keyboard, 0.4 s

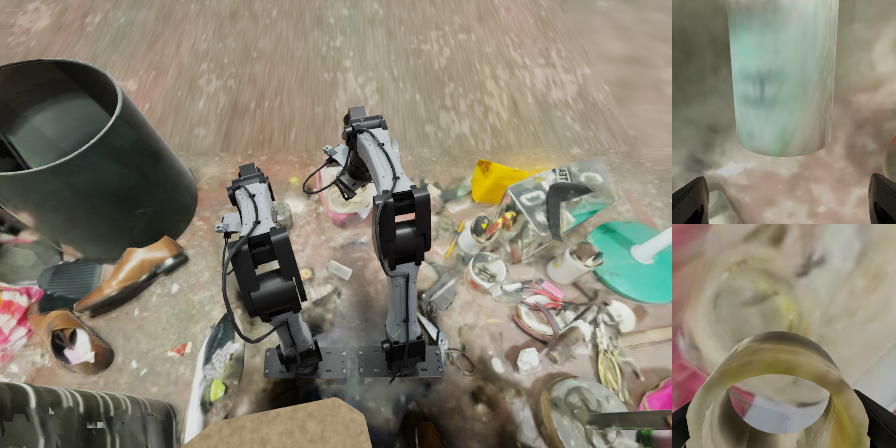R 37 786 551, -10 99 8, 71 2 71, 67. L -207 829 410, -14 99 -3, 1 4 100, 78. Camera 923, -1 87 49, 100 2 0

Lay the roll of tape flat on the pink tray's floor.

R> d4 f2 s5 x14 L> d3 f4 j6
